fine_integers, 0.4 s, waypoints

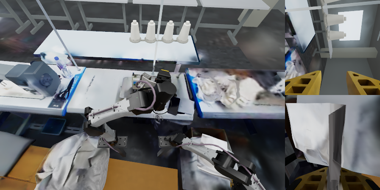R -238 -567 4, 45 -15 -88, -84 27 -48, 9. L 209 -89 489, 97 -22 -10, 8 -10 99, 29. Camera -190 21 929, 54 -2 -84, -1 -100 2
-23812,-56660,376,-16450,22628,-5784,869,20904,-8914,48942,14455,10592,10536,2912

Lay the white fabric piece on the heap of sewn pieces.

-26265,-55999,-5347,-16086,22511,-5337,0,20964,-8908,48966,14459,10640,10526,2984
